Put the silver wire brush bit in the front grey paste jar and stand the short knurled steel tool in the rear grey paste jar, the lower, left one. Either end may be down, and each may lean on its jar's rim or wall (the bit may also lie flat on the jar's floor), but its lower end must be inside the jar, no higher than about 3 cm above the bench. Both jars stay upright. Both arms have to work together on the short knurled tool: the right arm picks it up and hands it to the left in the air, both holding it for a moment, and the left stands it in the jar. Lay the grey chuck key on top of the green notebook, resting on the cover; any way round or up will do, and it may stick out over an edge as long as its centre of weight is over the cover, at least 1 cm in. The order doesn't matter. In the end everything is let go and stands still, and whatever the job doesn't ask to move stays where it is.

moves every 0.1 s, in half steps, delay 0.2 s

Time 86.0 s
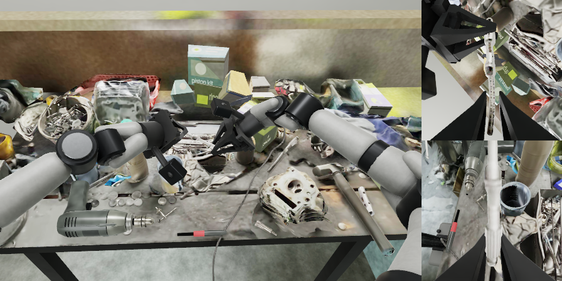C546 R503642377425563481483508598015e588599310 L487624376554553565431572499014e408602274

R499502497 L499494502
L499496502
hold
L497496501
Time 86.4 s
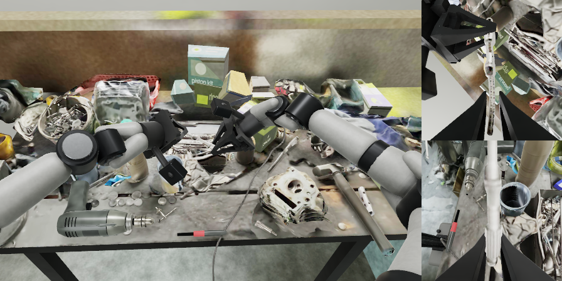C546 R503642377425563481482508598015e588599310 L487624376554553566430572499014e408602274

L497496501
hold
L499498502
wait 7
R499500497499500502526
R499500497499500502526
R500500500500500500522
R509504510
R509504510
R510504508
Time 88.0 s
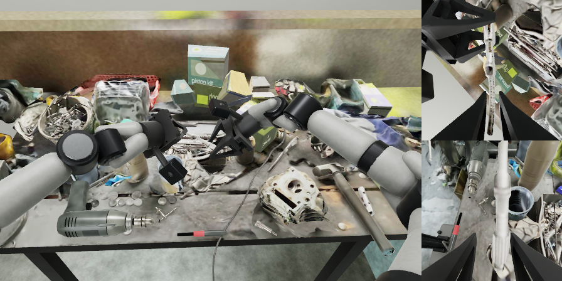C546 R502641375424562480481508598039e589599309 L487623376553553567430571499014e408602274

R510506508
R525490512
R543474517501506498500
R565470510506520502500 L478494500498498506490
R578470498509532506500 L457488500496496511490
R569486495505528504500 L455478504499494508490
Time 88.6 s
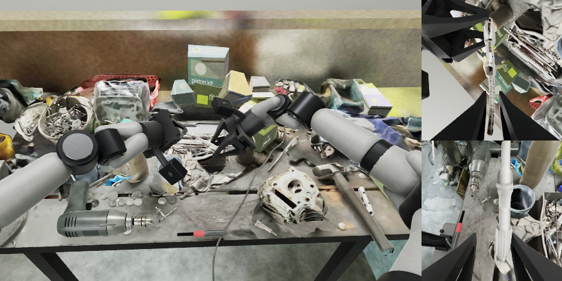C546 R505639375424562480482509598039e590598308 L486624376552554566429570499014e408602273

R562508484502524501500 L444476501498490510490
R555516470503526503500 L435484491495490517490
R559520459505528504500 L420478494495488517490
R555518481504522501500 L447480498498492510490
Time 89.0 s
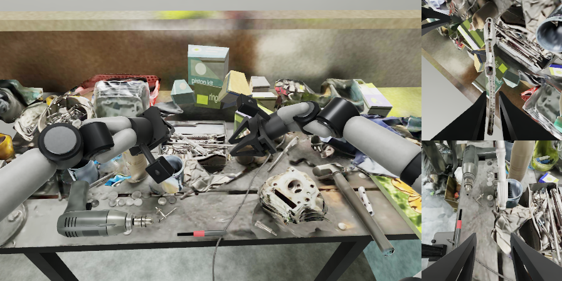C546 R515635371419559496498505600039e600593297 L477622375545561566423563494014e406602271

R547520478502520501500 L448486497498490510490
R543524467505524504500 L435496490495490517490
R551534451503526503500 L420492490495488517490
R548526472502522501500 L442490494497492512490
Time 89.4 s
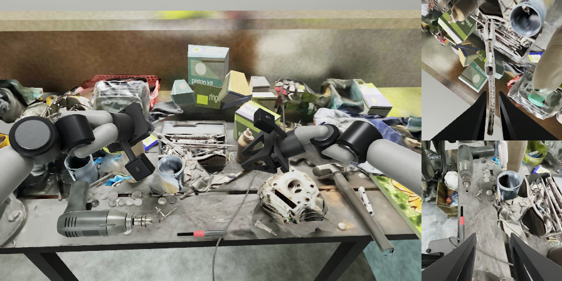C546 R522638364418556509512502599039e607589285 L466620373534567566417555487014e405604267

R541522473503522503500 L442494499497492514490
R537526465507524505500 L432502499495490519490
R545542451503526503500 L418500502495486519490
R541530471502520501500 L444498501497490512490
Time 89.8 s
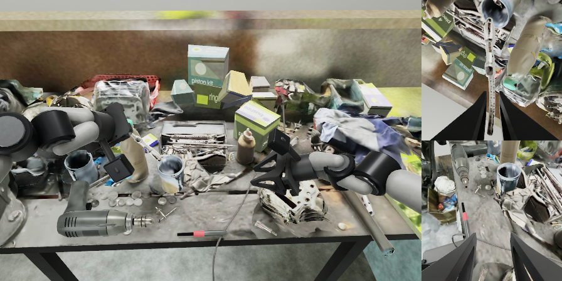C546 R528642356417552521525500597039e610586273 L454620371522573565412544481014e404606265

R536524475504520501500 L445500508497492514490
R533526470506522502500 L435506513495490517490
R535540456502524501500 L419506520494488521490
R532528474503518499500 L450504513496494516490
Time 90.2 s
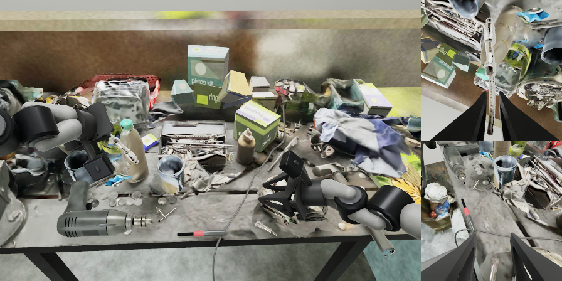C546 R533648348419549533538500593039e611583263 L441621372510577563410534473014e404606265

R524516484504514500500 L451504520496492516490
R521514489504512500500 L442508527495492517490
R520520482502512501500 L427510533495488519490
R519516490501510498500 L454504523497494514490
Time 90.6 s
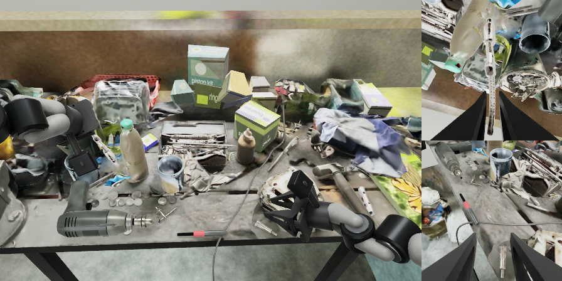C546 R536652342422546542547499588039e610582256 L429623376497580560408522467014e405603267

R513510494501506498500 L464508525497496512490
R511504500 L460512530496496511490
R511506500 L456514530496494511490
R510506502 L468514522496496509490
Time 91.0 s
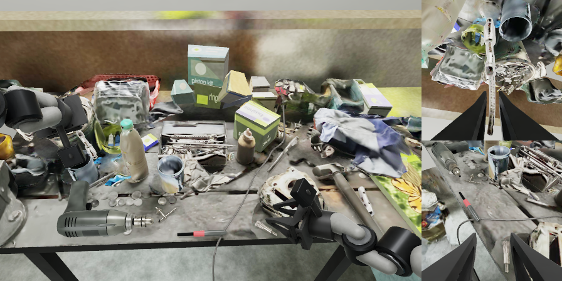C546 R537654340423545545551500586039e610581255 L419624381486580558409512461014e407599271

R510504502 L478512517497496507490
R510504502 L485508511
R510506502 L488508508499498504490
R510506502 L486508509
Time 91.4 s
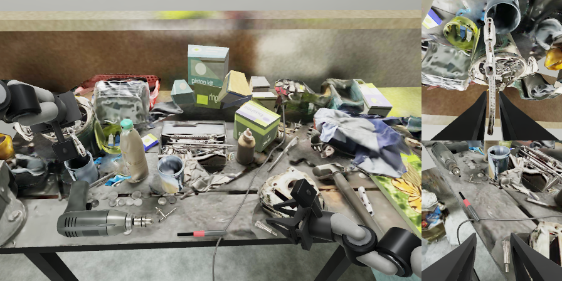C546 R538654340423545545551500586039e610581254 L413626385479580556409506458014e409596275

R510504502 L484510509499498504490
R510504502 L484510509
R510504502 L486510507499498504490
R510506502 L486510507
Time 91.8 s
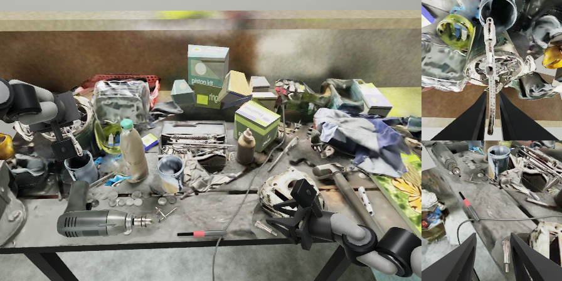C546 R538654340423545545551500586039e610581254 L410627387477580555410503457014e410595277

R510506502 L489510506499498504490
R508504501 L491506505
R508504501 L497504503
R508504501 L497500503
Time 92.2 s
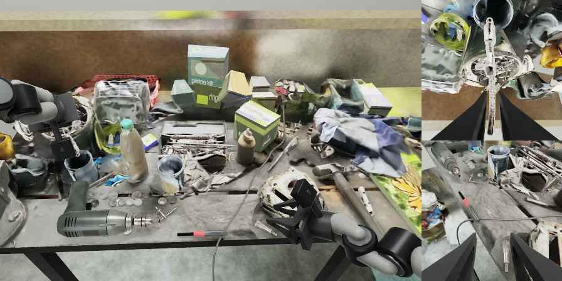C546 R538654340424546546551499586039e610581254 L408629388474580554410500456014e410594278

R508504501 L495500502
R508504501 L495500502
R508504501 L496502500
R506504502 L497502501
L497502501
L497502501
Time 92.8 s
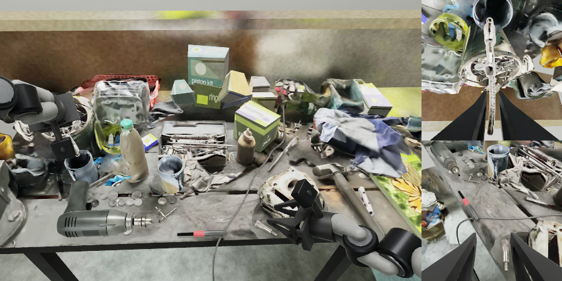C546 R538654340424546546551499586039e610581254 L408629388474580554410500456014e410594278

hold
L497502501
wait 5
L497520507504500501490
L495540513509500504490
L503564499511502504490
L511564487511502504490
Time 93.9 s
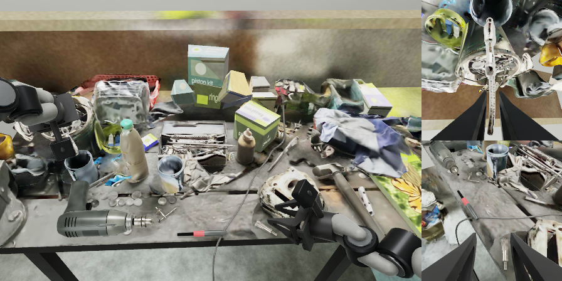C546 R538654340424546546552499586039e610581254 L406631389472578556411500455014e410596278

L507536488508500501490
L502528490507500503490
L502522494511500504490
L508530490507500503490
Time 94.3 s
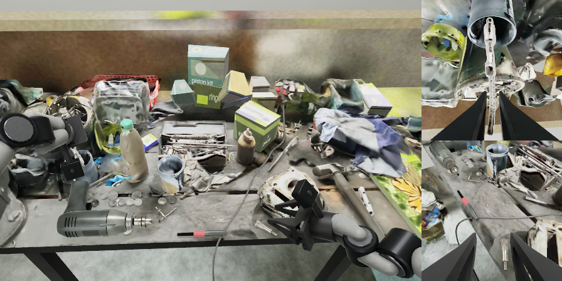C546 R538654340424546546552499586039e610581254 L408643388471574560410500456014e406605273

L506528491
L503514497504500501490
L503504499507500503490
L506510496506502502490
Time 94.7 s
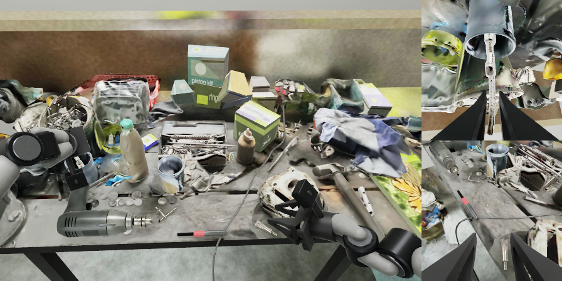C546 R539654340424546546552499586039e610581254 L408649386469572562410500456014e405609270

L506514496e495498491
L504504500e497490497
L503494503
L500496504
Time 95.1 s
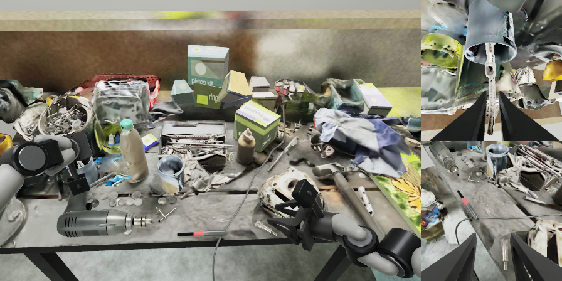C546 R538654340424546546552499586039e610581254 L408652386468570564410500456014e404611269

L502508501
L504506500
L503504499500500500527
L502500501502500501527
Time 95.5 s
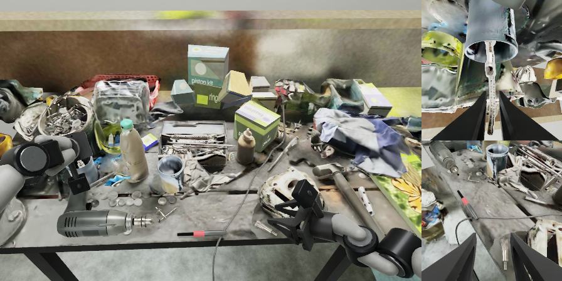C546 R539654340424546546552499586039e610581254 L408652386468569565410500456014e404610269

L502500501502500501522
L503500497
L503502497
L503502497
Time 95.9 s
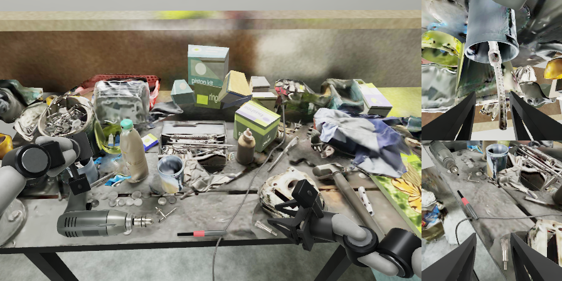C546 R539654340424546546552499586039e610581254 L408652386468568566410500456039e404611269

L503502499
hold
hold
hold
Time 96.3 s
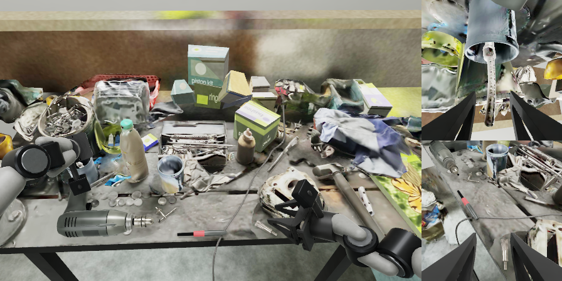C546 R539654340424546546552499586039e610581254 L408653386468568566410500456039e404611268

hold
hold
hold
L501504498
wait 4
R500508500502506501500 L504476491
R499516502501514503500 L507454483
R496526499500516504495 L507430477
R495528502502518505495 L503416475
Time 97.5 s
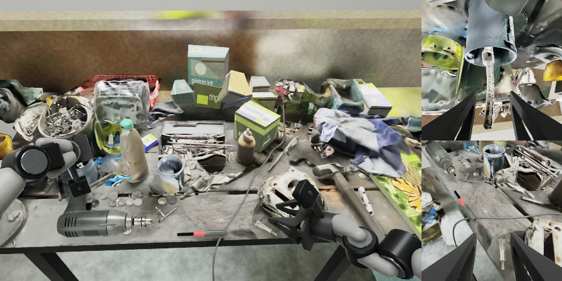C546 R540655341426545550555498583039e610582255 L409652384468569565410499456039e404611267

R495530502502518507500 L503420471
R494520498500510504500 L500448483
R499524502500510504500 L501448481
R503532510502516505500 L501442470
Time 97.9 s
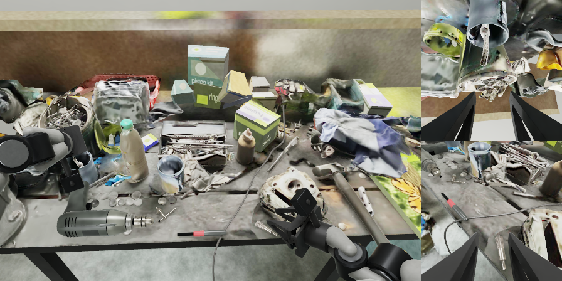C546 R539660341432542560565499576035e611585258 L410639380468569565410500456039e403612264

R500542506500516504500 L501430470
R496528500499510504500 L501448481
R497528503501508503495 L500466485
R500532506501508503495 L500472485
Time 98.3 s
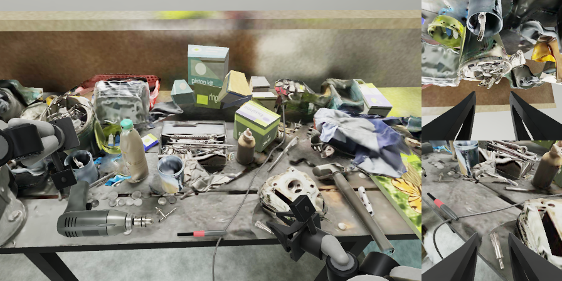C546 R541665343437539567573499569035e612590263 L410629375468569565410500456039e403612262

R499538504499506504500e495522535 L501468487
R497526503500504504500e495516530 L500470489
R496508511 L498480493
R494498515 L499486497
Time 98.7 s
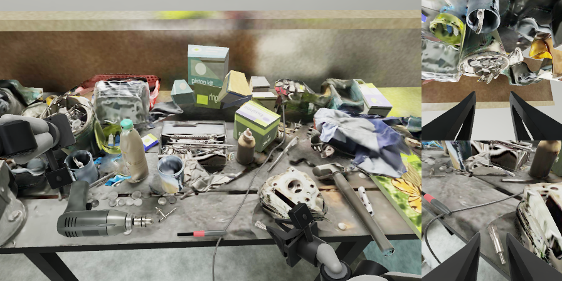C546 R541672343440539570576500565030e612594268 L410626372468569565410500456039e403612261

R495508507502502501500 L499490497
R500512506 L499490497
R496514505 L498490499
R496512505 L500490500
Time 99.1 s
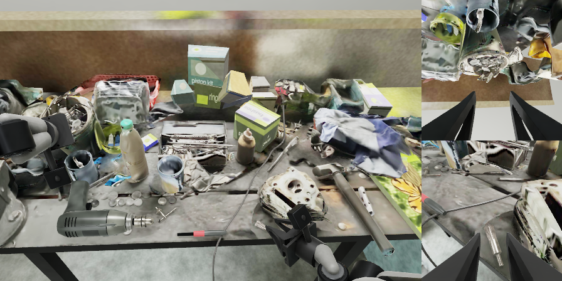C546 R542675345442538572578500563030e612596271 L410625371468569565410500456039e403613260

R496508505 L500490500
R497504503 L500490500
R496500505 L500490500
R497498503 L500490500
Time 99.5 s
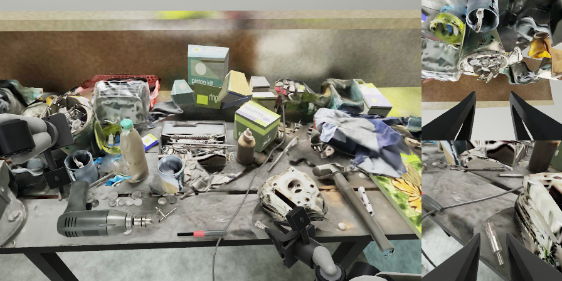C546 R541677345442538572578500563030e612598273 L410625371468569565410500456039e403613260

R497496503 L500492500
R497498503 L500496500
R497498503
R497498503
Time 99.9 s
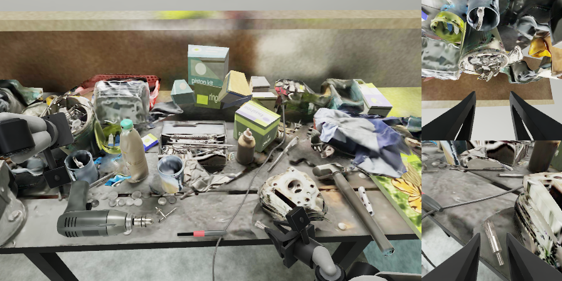C546 R541677345442538572578500563030e612598273 L410624371468569565410500456039e403612260

R499498504
R499496504
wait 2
R499504502
R499510504
R499512504
R499510504
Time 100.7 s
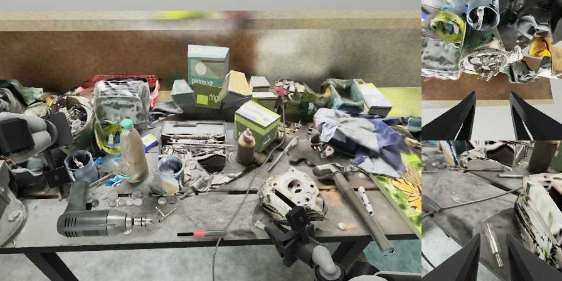C546 R541677346442537572578500563030e612598273 L410624371468568565410500456039e403612260

R499512504
R499510504
R497512503
R499512504
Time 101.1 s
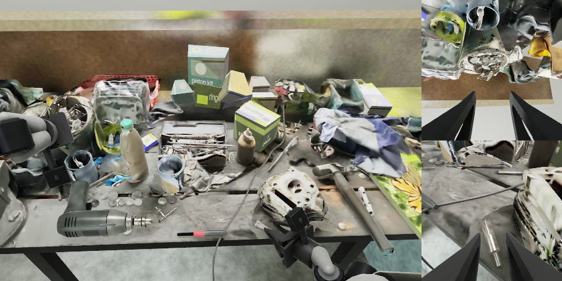C546 R542680346442537572578500563030e612600275 L410624371468568565410500456039e403612260

R499512502
R498510499
R497508501
R497510501
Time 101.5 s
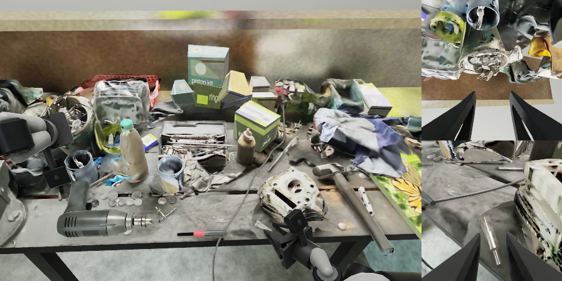C546 R542682346442538572578500563030e611602276 L410623371468568565410500456039e403612260

R497510501
R497510501
R499512502
R500500500
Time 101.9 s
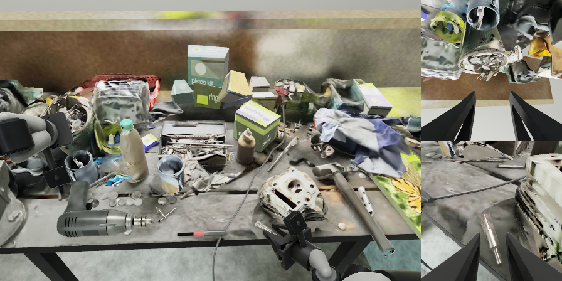C546 R541684347441537572578500563030e611604277 L410623371468568565410500456039e403612260

R500500500500500500500
hold
hold
R500500500500500500470
R500502500500500500470
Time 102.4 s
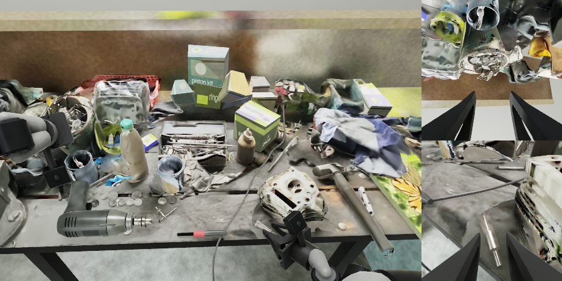C546 R541684347441536572578500563030e611604277 L410623371468568565410500456039e403612260

R500502500500500500484
R500502500500500500491
R500502500500500500491
R500502500500500500491
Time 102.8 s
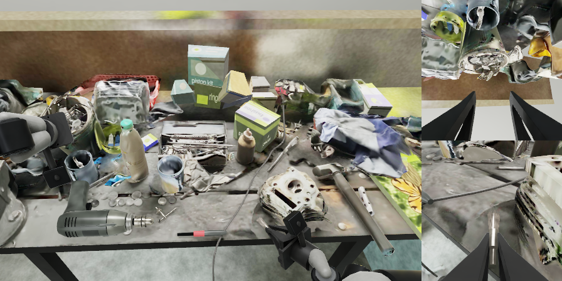C546 R541684347441536572578500563009e611604277 L410623371468568565410500456039e403612260

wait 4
R493478495499498497491
R489456489500496496491
R472426485501484486491
R461412485502476477491
R448406497506472474491
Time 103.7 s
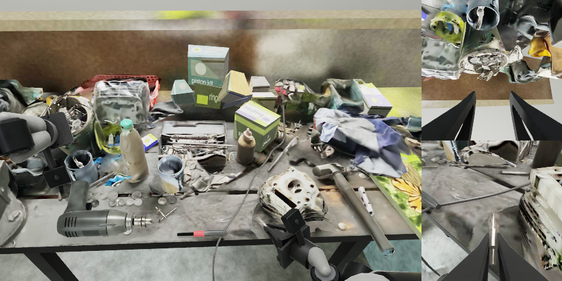C546 R539679346440538570576498565009e611600275 L410623371468568565410500456039e403612260

R444414506506470474491
R440428515504470474491
R435430524505470476491
R427446523502470477491
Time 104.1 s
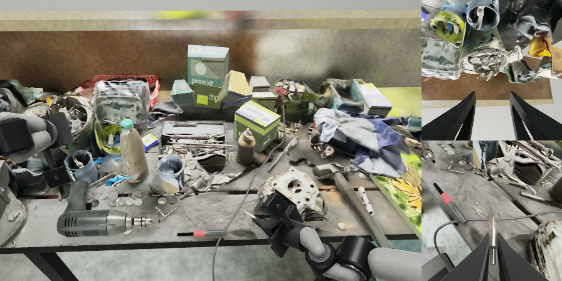C546 R530665345436549559560484579009e610590271 L410623371468568565410500456039e403612260

R429456522502470479491
R449470514501478486491
R455476521500480483491e471480540
R449480527500476478491e462478554
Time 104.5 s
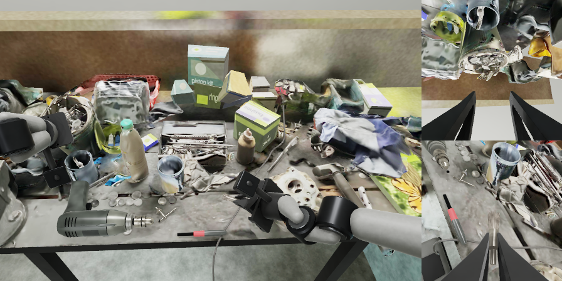C546 R517655350434558548540473588009e607586278 L410623371468568565410500456039e403612260

R454478518501480486491
R450480517501478486491
R449486525500474478491
R438478538504468474491
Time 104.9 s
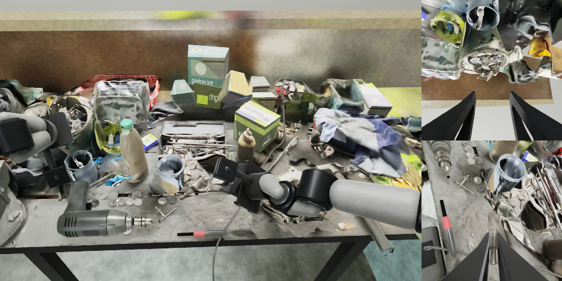C546 R510651356436565541526469591009e602584286 L410623371468568565410500456039e403612260

R436478533504468474491
R443488531502468473491
R445490530502468473491
R449490531502470473491
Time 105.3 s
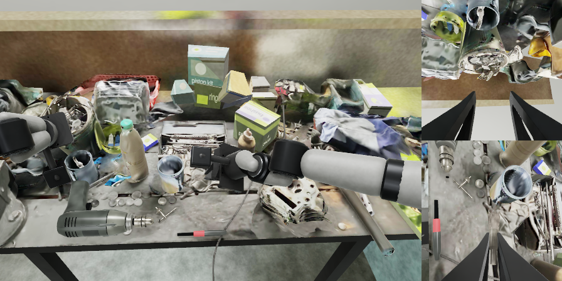C546 R499649363442577528500466594009e591582297 L410623371468568565410500456039e403612260

R448492529502470473491
R451494526502468473491
R454494525502468473491
R456494524504468474491
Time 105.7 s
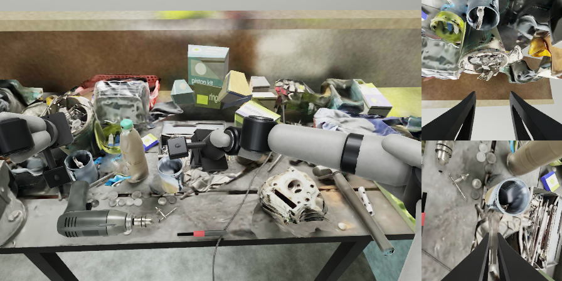C546 R490648371454587518475467591009e578581306 L410623371468568565410500456039e403612260

R460496521503468475491
R463498518501468475491
R467498517502470473491
R476498506502480484491
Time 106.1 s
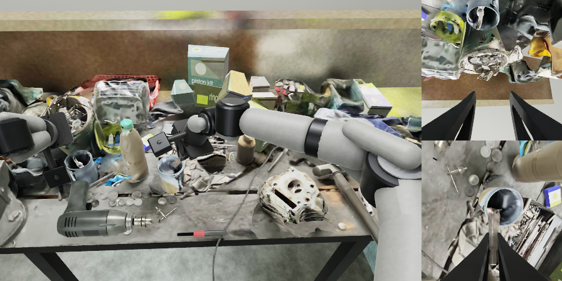C546 R484648376466593512453472584009e566581312 L410623371468568565410500456039e403612260

R478498502501480486491
R486500507501478481491
R486498509502482484491
R483502500500480483491
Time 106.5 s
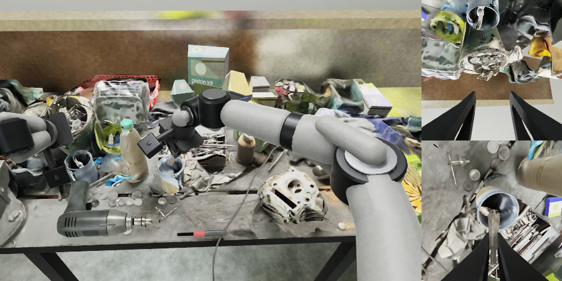C546 R480649380479597509435480573009e556582315 L410623371468568565410500456039e403612260

R486502503501478481491
R489500506500480483491
R488504502499478480491
R491506501501474477491
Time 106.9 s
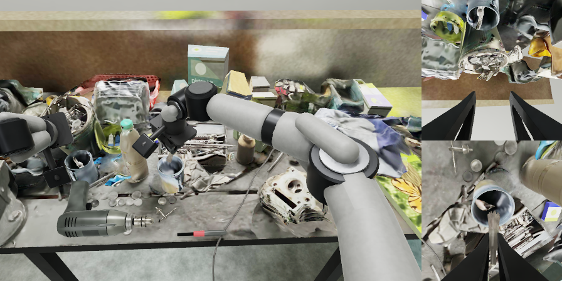C546 R477649382490599508424487563009e547583316 L410623371468568565410500456039e403612260

R490506498502478479491
R491504494500482485491
R497500497499490491491
hold
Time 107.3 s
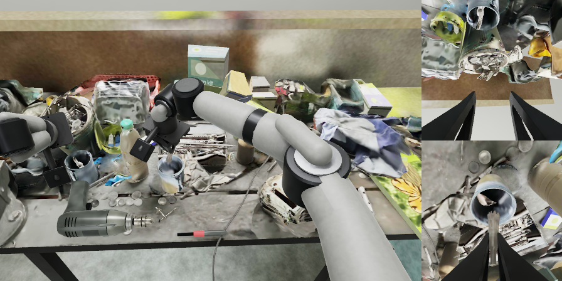C546 R476650383502600508414498551009e540585316 L410623371468568565410500456039e403612260

hold
hold
hold
hold
